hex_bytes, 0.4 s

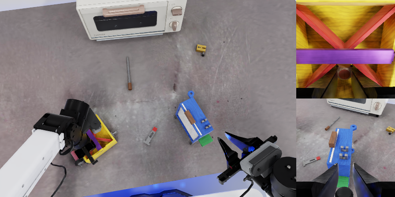R 195 573 100, -48 48 73, 83 0 55, 21. L -211 739 110, -1 100 0, 62 1 -79, 18. Camera 764, 0 94 34, 100 0 0

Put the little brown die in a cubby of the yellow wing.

8E16758628166897E6AE87F18037A48037ED8009EF
